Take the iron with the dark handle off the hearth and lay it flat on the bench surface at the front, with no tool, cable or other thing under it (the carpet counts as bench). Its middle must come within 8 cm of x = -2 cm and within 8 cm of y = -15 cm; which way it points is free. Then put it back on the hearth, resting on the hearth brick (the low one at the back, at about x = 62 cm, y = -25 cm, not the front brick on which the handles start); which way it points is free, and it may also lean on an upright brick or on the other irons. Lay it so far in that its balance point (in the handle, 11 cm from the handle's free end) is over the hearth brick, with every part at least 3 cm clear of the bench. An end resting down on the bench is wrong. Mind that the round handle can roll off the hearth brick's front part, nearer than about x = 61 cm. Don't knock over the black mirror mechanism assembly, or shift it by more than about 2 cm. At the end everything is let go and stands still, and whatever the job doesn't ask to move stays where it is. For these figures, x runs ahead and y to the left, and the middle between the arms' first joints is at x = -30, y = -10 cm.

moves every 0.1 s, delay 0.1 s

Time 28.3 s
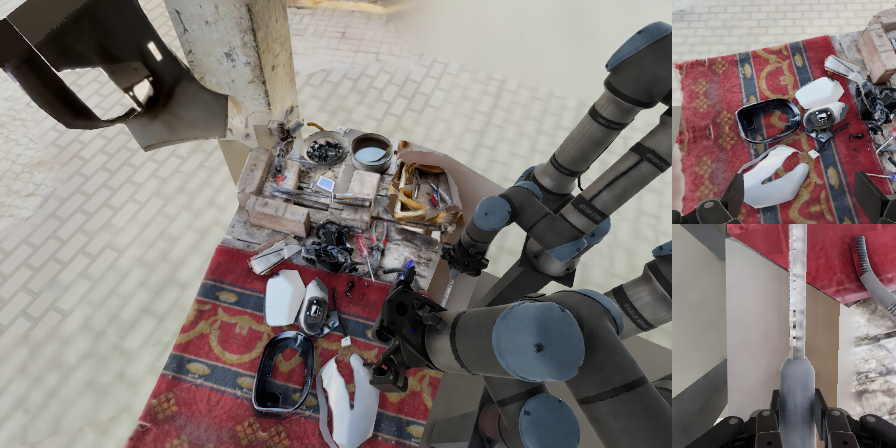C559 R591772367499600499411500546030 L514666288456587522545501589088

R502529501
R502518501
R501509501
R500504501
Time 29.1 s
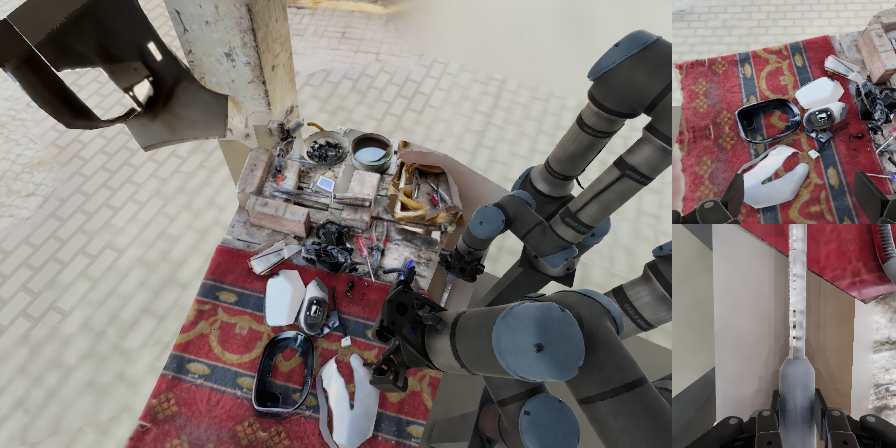C559 R591779367499600499411500546030 L514666288456587522545501589088

R500502500
R500502500
R500503500
R500503500
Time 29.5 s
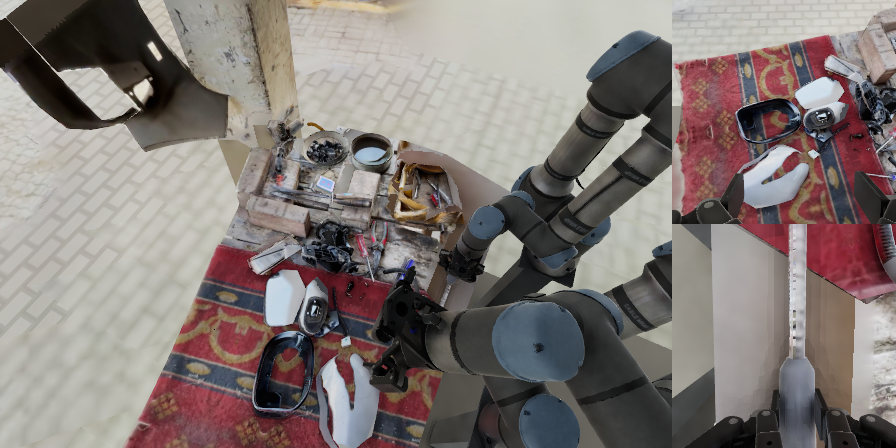C559 R591780367499600499411500546030 L514666288456587522545501589088

R500503500
R500503500
R500503500
R500503500
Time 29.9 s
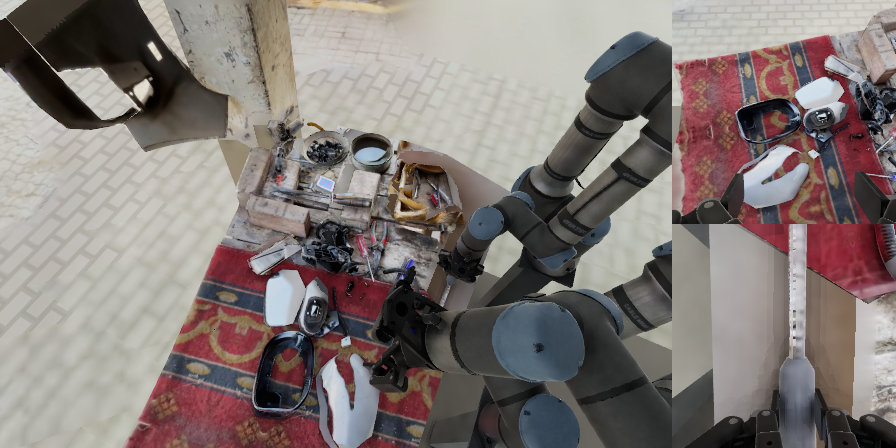C559 R591780367500600499411500546030 L514666288456587522545501589088

R500503500
R500503500
R500503500
R500503500
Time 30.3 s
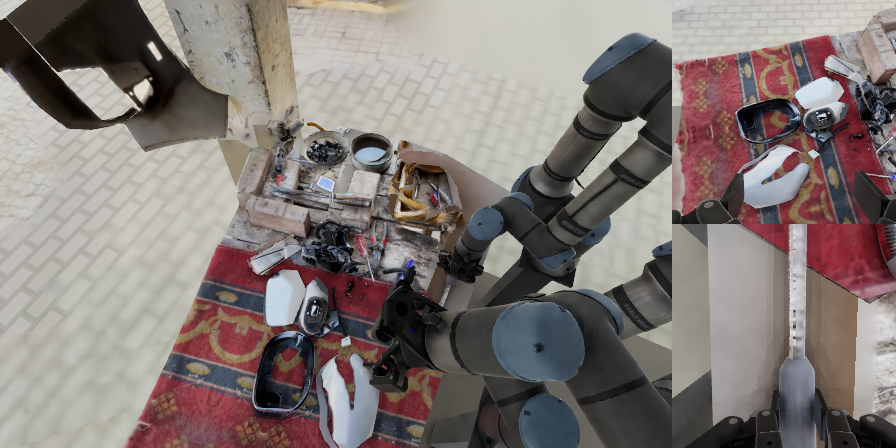C559 R591781367500600499411500546030 L514666288456587522545501589088

R500503500
R500502500
R501502500
R501502500
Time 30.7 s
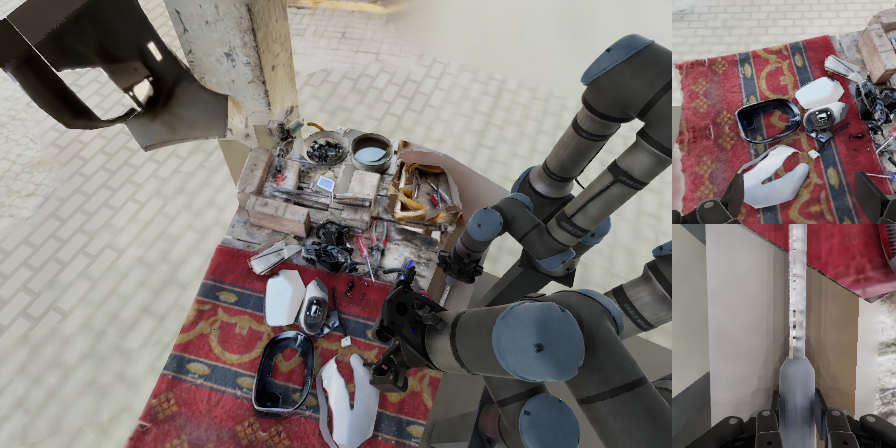C559 R591782367499600499411500546030 L514666288456587522545501589088

R500500500
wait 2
R500498500
R500497500
R500497500
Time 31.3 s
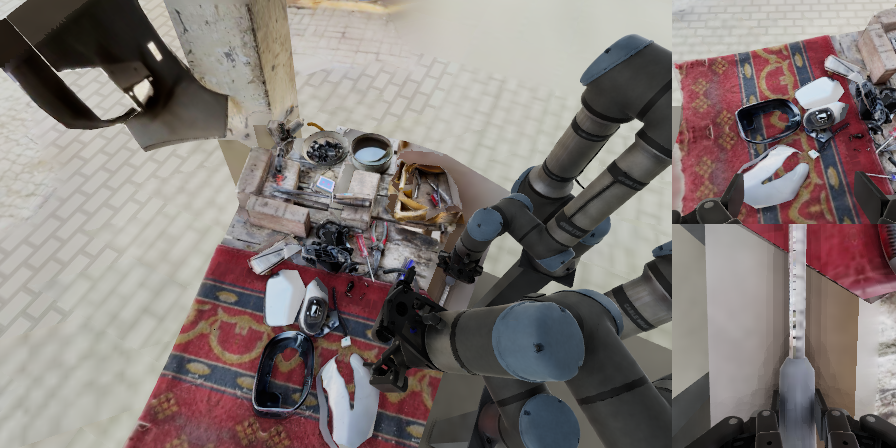C559 R591782367500600499411500546030 L514666288456587522545501589088

R500497499
R499498499500500500526
R500499499500500500526
R499499499500500500526
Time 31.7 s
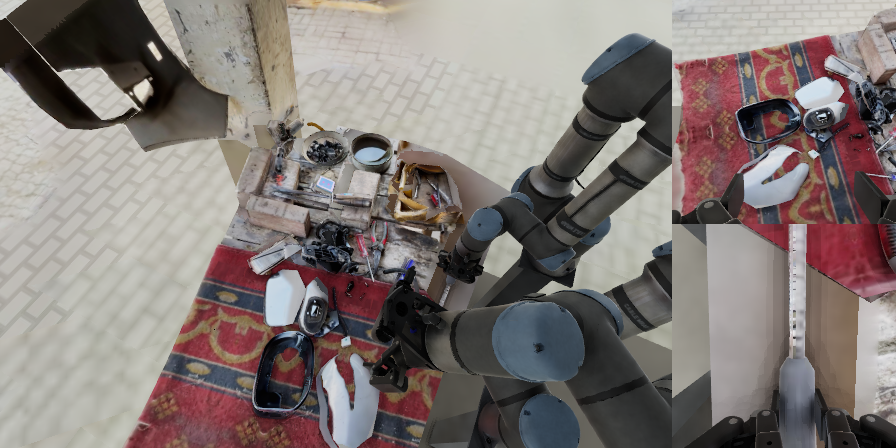C559 R591781367500600499411500546032 L514666288456587522545501589088

R500499499500500500526
R500500499500500500522
R500500500500500500506
hold
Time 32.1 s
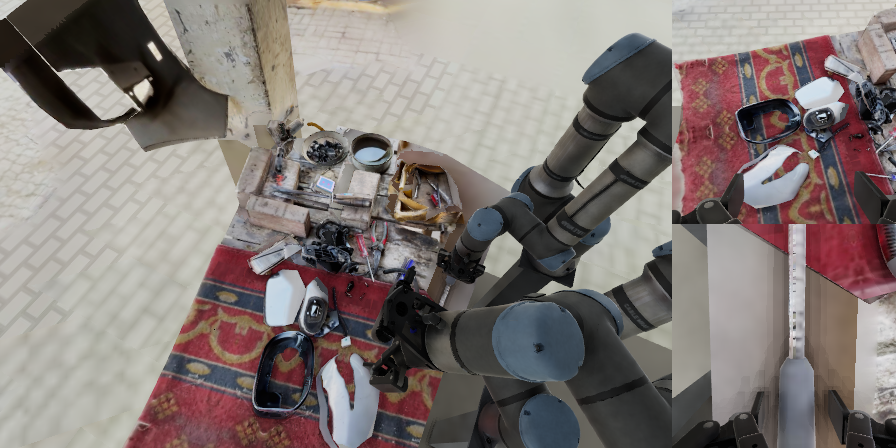C559 R591781367500600499411500546055 L514666288456587522545501589088

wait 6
R502486503
R503472505
R507464514
R511461521
R510470519
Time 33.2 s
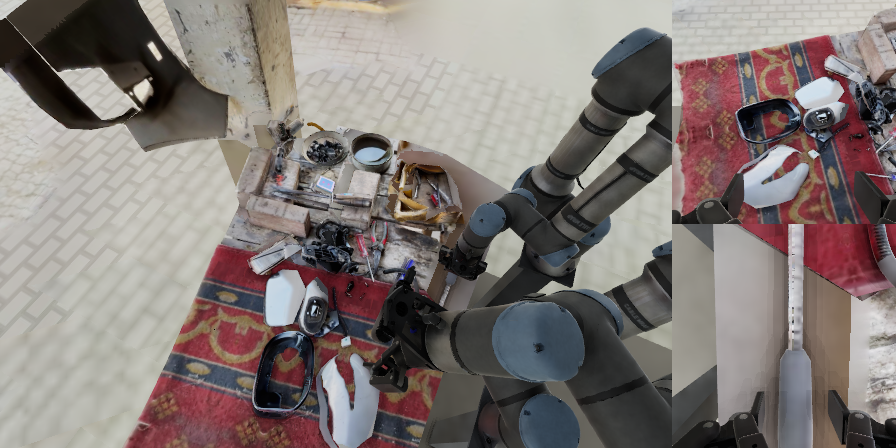C559 R592775369500600499411500546056 L514666288456587522545501589088

R508480515
R505489509
R503494504
R501497502
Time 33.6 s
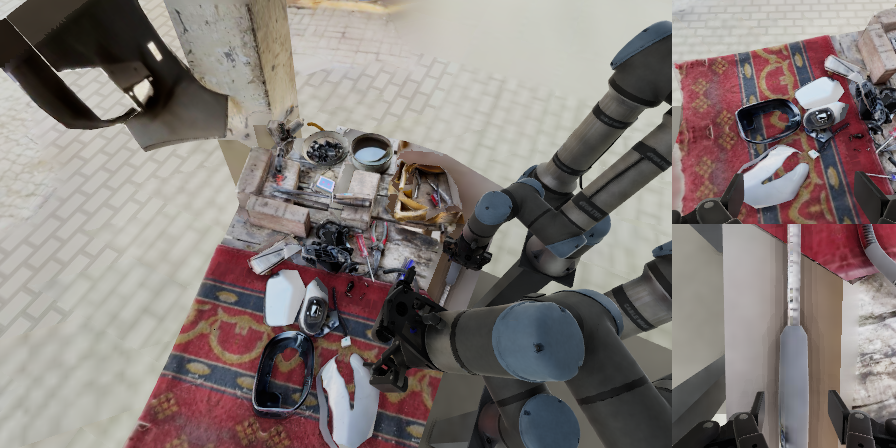C559 R594770372500600499411500546056 L514666288456587522545501589088

hold
hold
hold
hold
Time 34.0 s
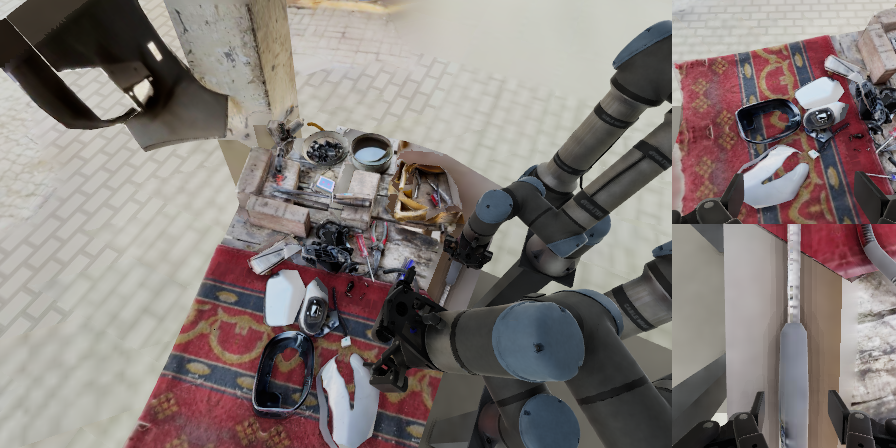C559 R594770373500600499411500546056 L514666288456587522545501589088

hold
R500505499500500500488
R500509499500500500488
R500510499500500500488
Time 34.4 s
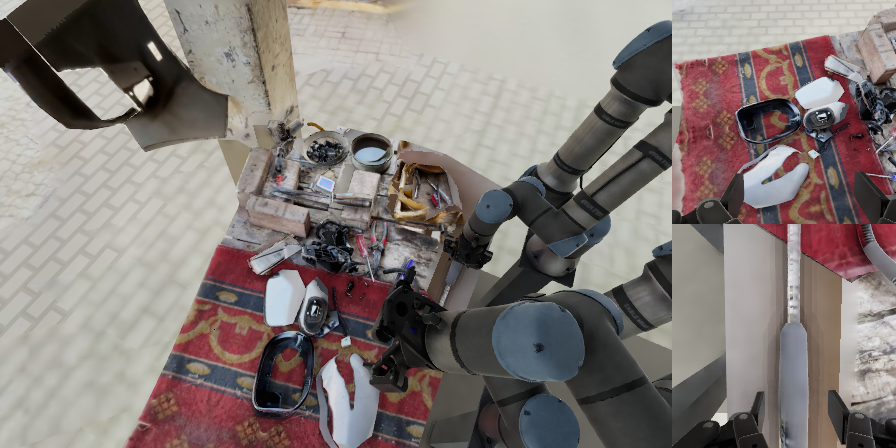C559 R594770373500600499411500546056 L514666288456587522545501589088

R501512500
R501513500
R501513500
R501513500
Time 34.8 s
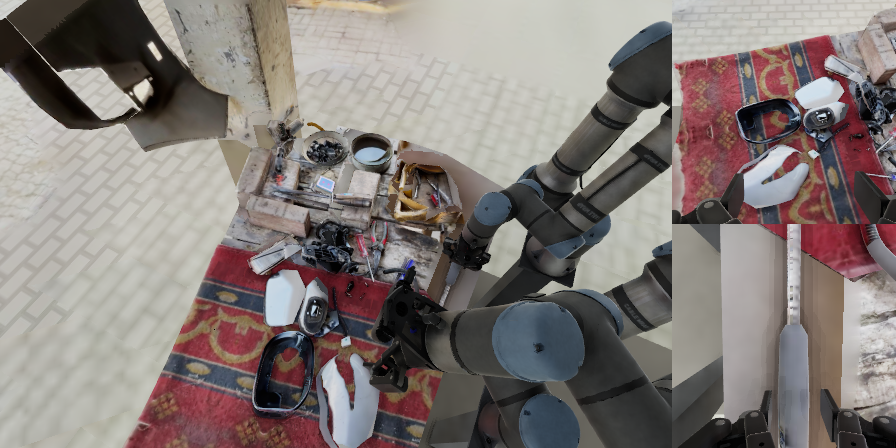C559 R594773373500600499411500546044 L514666288456587522545501589088

R501512500
R501511500
R501510500
R501510500501500500500
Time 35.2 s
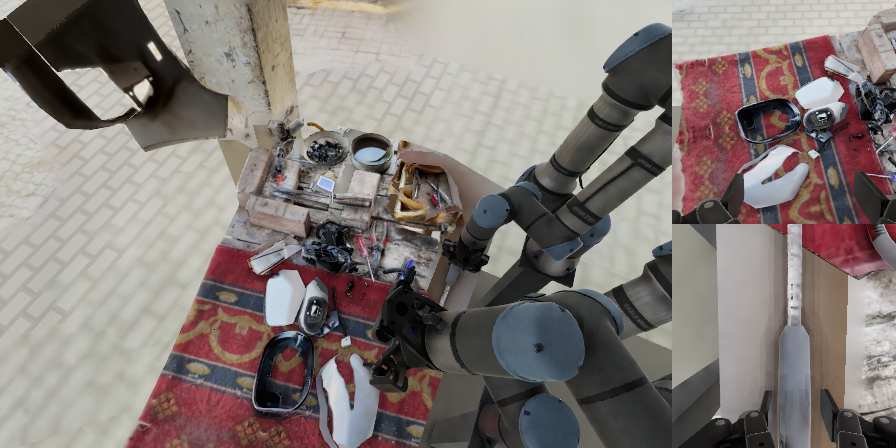C559 R594776373500600499411500546044 L514666288456587522545501589088

R501509500
R501508500
R500508500
R500507500
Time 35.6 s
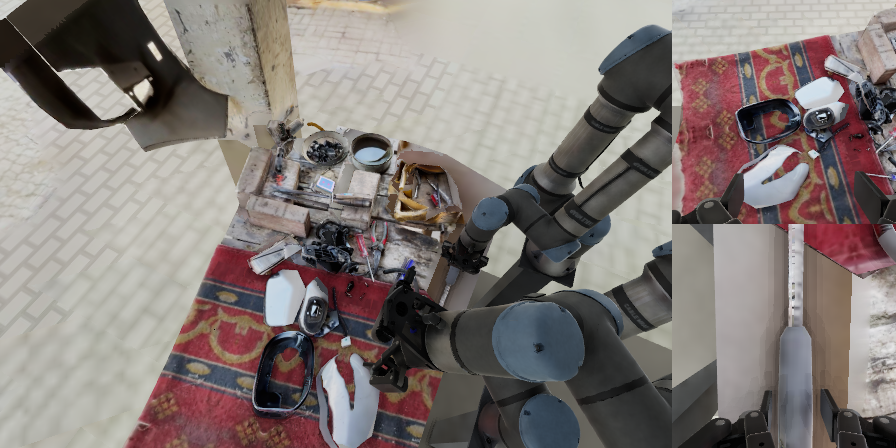C559 R594778372500600499411500546044 L514666288456587522545501589088

R500507500
R500506500
R501505500
R501505501
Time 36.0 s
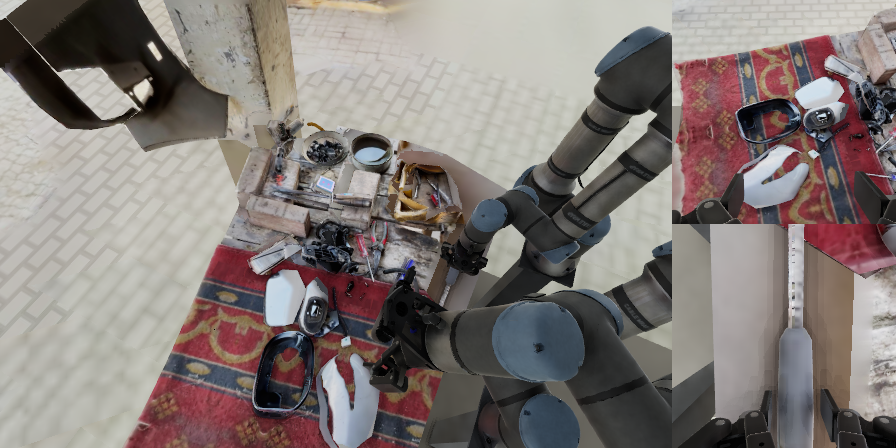C559 R594779372500600499411500546044 L514666288456587522545501589088

R501505501
R501505501
R501504501
R501504501
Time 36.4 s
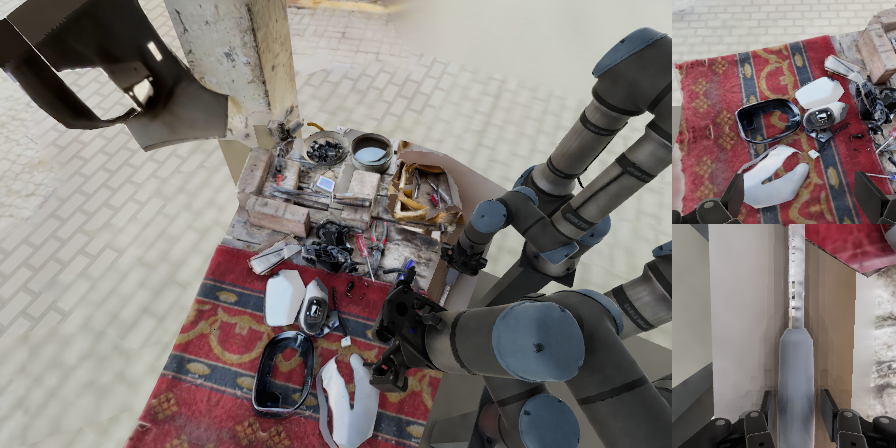C559 R594780372500600499411500546044 L514666288456587522545501589088

R501504501
R500504501
R500504501
R500505501
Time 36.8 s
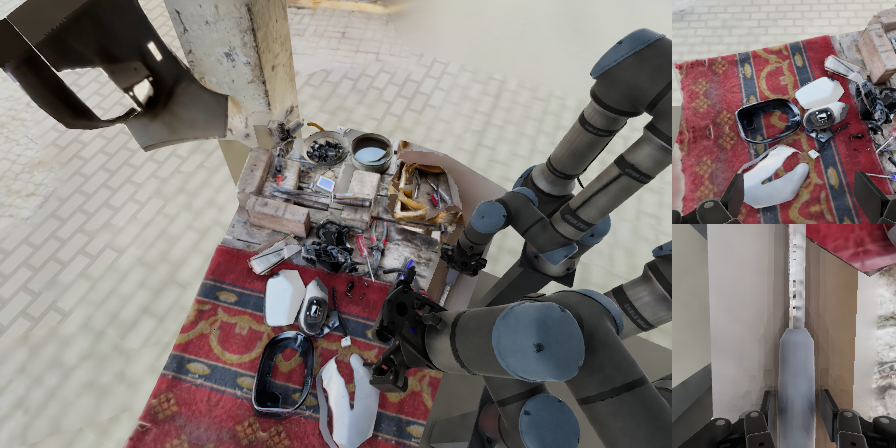C559 R594781372500600499411500546044 L514666288456587522545501589088

R501504501
R501503501501501500460
R501502501501501500460
R501501501501501500460
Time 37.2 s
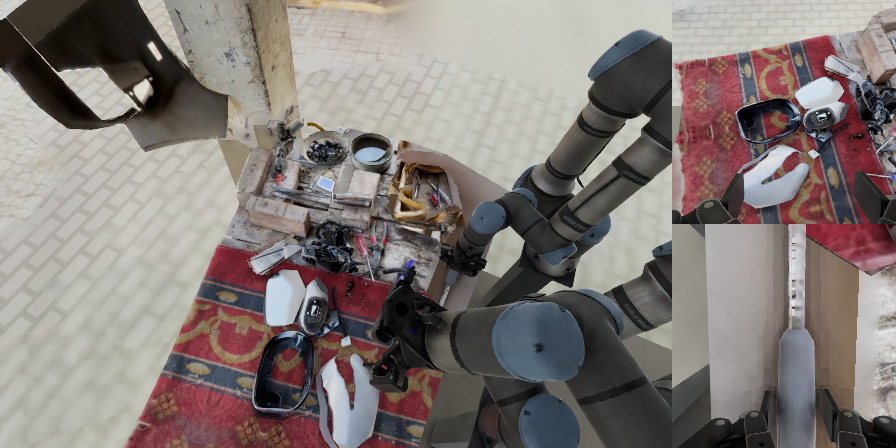C559 R594781372500600500411500547044 L514666288456587522545501589088

hold
R501501500500500500468
R501500501500500500468
R501500500500500500468
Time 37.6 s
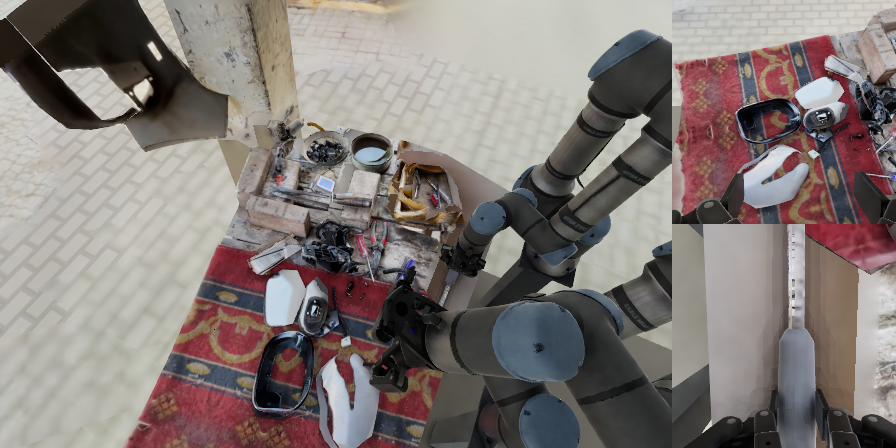C559 R594781372500600500412500547032 L514666288456587522545501589088

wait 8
R499479500
R498459500
R489441500
R480430501
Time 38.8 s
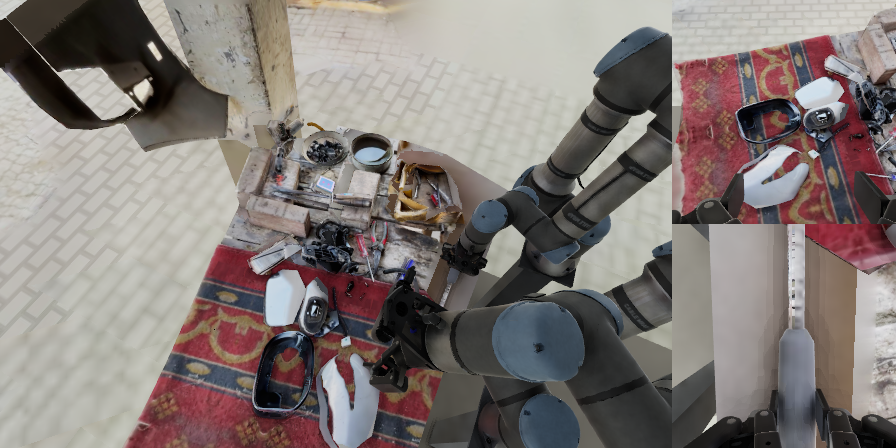C559 R594776372500600500412500547032 L514666288456587522545501589088

R472425502
R467423503
R473441503
R481459502
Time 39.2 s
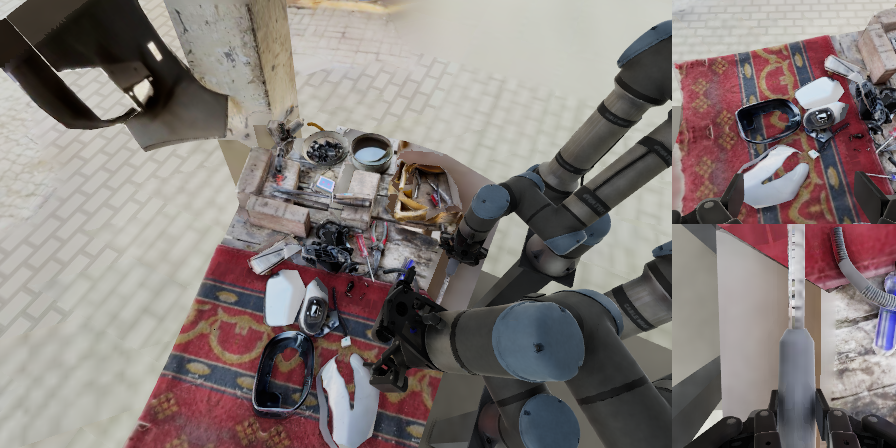C559 R587759373500600500412500547032 L514666288456587522545501589088

R489476501
R494487501
R496493500
R497496500
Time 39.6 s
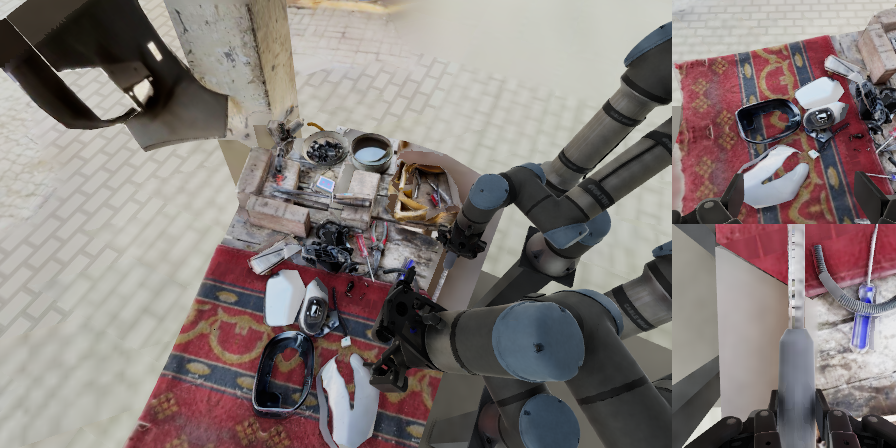C559 R585753373500600500412500547032 L514666288456587522545501589088

R498498500
hold
hold
hold
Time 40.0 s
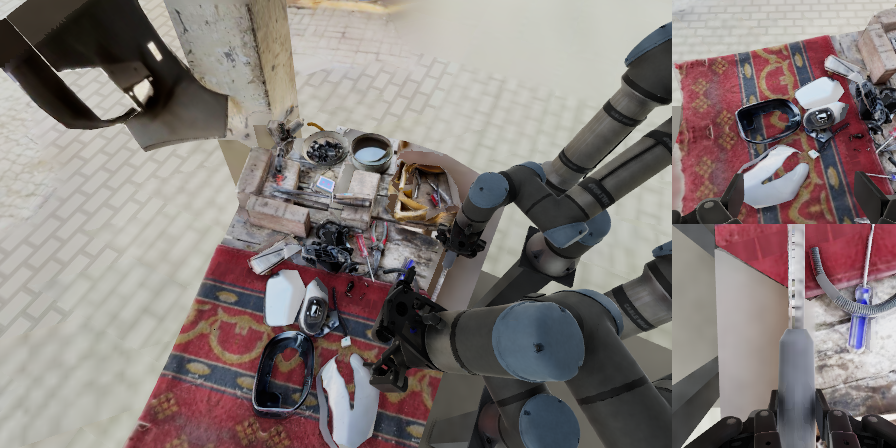C559 R584752373499600500412500547032 L514666288456587522545501589088

hold
R497500499
R488496497
R474490495499500501490
R455482493498499502490
R435476492497499503490
R415471493496499505490
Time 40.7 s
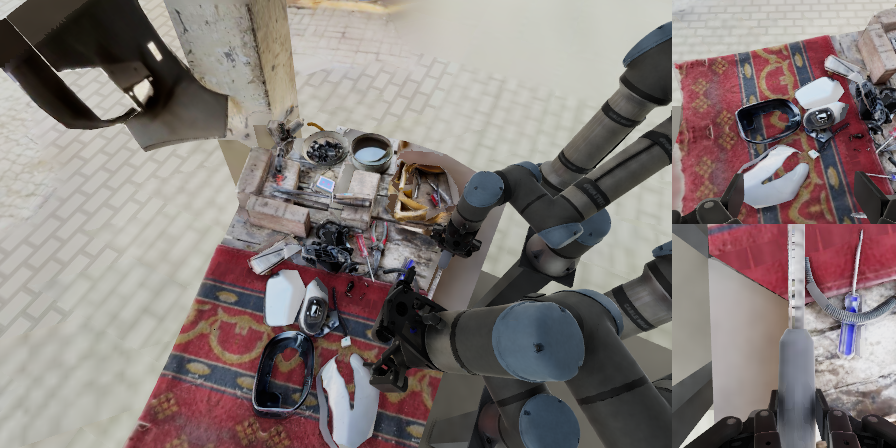C559 R577750372498600499412499547032 L514666288456587522545501589088

R395468497496499506490
R378468504495499507490
R402476505496499506490
R391479513497499506490
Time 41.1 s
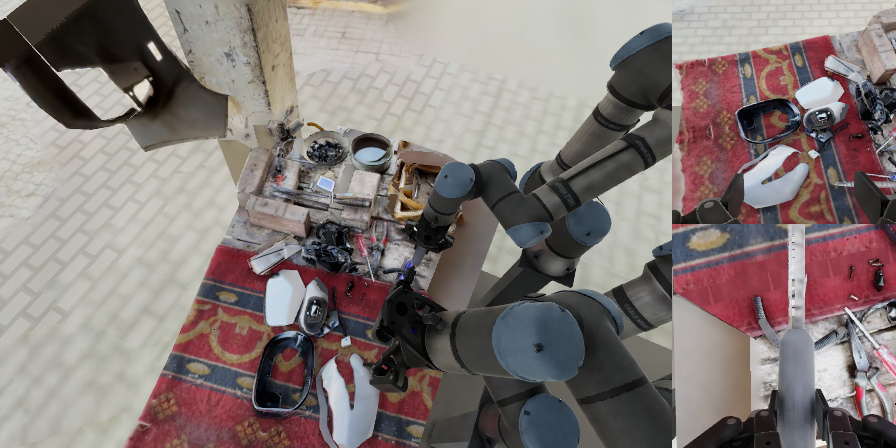C559 R552742371493600495411496546032 L514666288456587522545501589088

R380484523497498507490
R362487536497498509490
R388492533498499507490
R381497545498499508490
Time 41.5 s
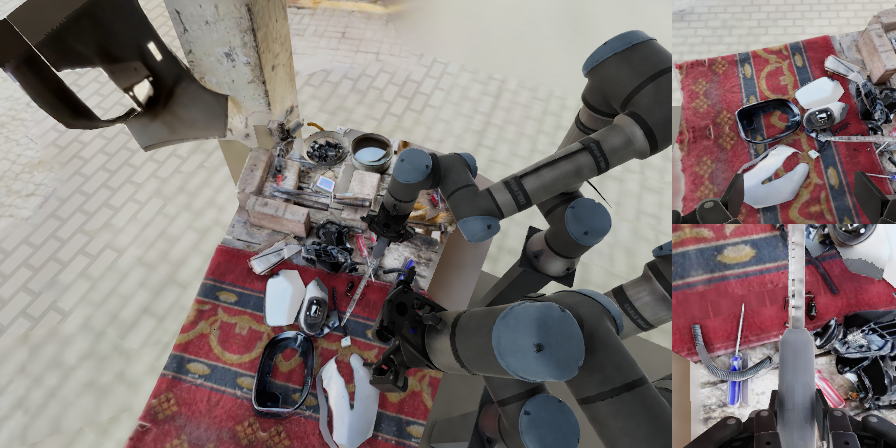C559 R523738377487599493411492545032 L514666288456587522545501589088

R377504559499499509490
R402505550499499507490
R394511564500498509490
R392517577500498509490
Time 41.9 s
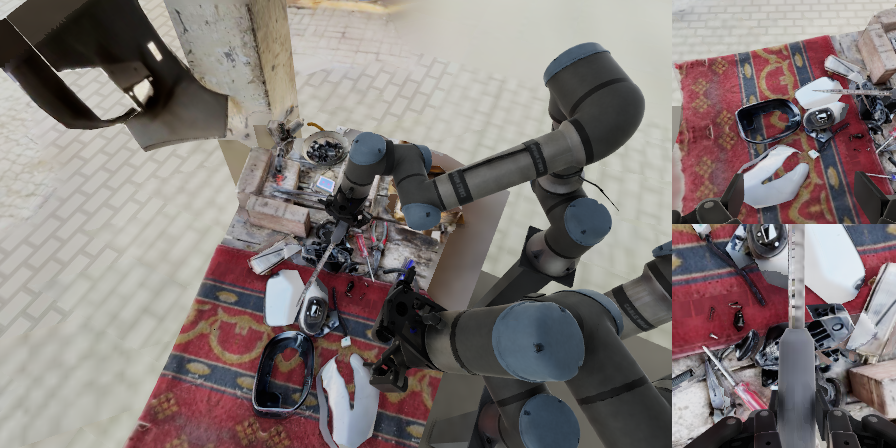C559 R497738389481598492411487544032 L514666288456587522545501589088

R415515564500499508490
R411522578501499508490
R414528589502499509490
R433523573502499507490
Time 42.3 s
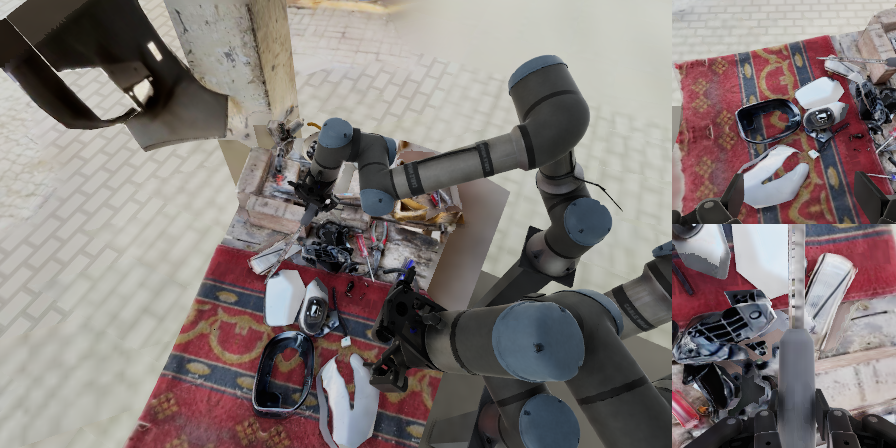C559 R474742407474596492412480543032 L514666288456587522545501589088

R434528583502499507490
R439532588502499507490
R442536594503499508490
R448537595503499508490
